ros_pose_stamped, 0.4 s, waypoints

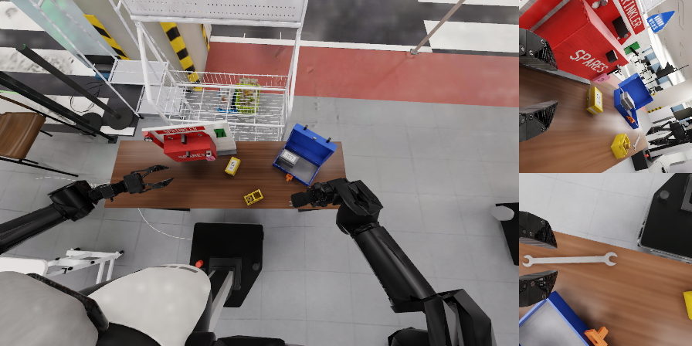R 325 -484 114, 0 0 -100, 96 27 0, 30. L 416 149 149, 39 -88 -26, -87 -26 -41, 43. Camera 240 -253 854, 26 0 -97, 2 -100 0
right_pose: {position: {x: 0.3248, y: -0.4844, z: 0.1136}, orientation: {x: 0.604, y: 0.797, z: 0.001, w: 0.001}}
right_gripper: {position: 0.0304}
left_pose: {position: {x: 0.4157, y: 0.1495, z: 0.1489}, orientation: {x: 0.553, y: -0.569, z: 0.570, w: 0.212}}
left_gripper: {position: 0.0427}

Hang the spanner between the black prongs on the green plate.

right_pose: {position: {x: 0.3245, y: -0.4850, z: 0.0554}, orientation: {x: 0.598, y: 0.801, z: -0.001, w: 0.000}}
right_gripper: {position: 0.0296}
left_pose: {position: {x: 0.4159, y: 0.1496, z: 0.1490}, orientation: {x: 0.553, y: -0.569, z: 0.570, w: 0.213}}
left_gripper: {position: 0.0429}
